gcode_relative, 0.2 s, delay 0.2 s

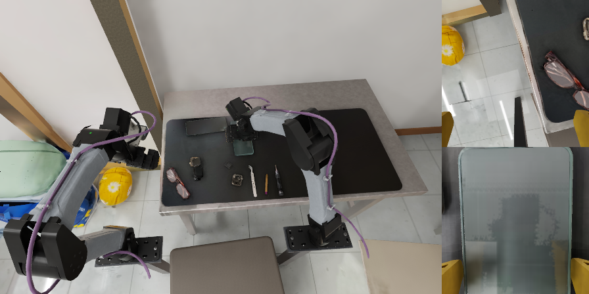R 419 -105 15, 38 1 -93, 2 -100 0, 79. L 258 261 162, 32 -8 -94, -26 -97 0, 92. Camera -150 9 861, 53 -2 -85, -7 -100 -2

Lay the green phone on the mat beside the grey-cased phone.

T1 G91 G1 X-0.4 Y0.8 Z0.3 A0.1 B0.1 C0.0 S61.8
T2 G91 G1 X0.0 Y0.0 Z0.0 A0.0 B0.0 C0.0 S92.6
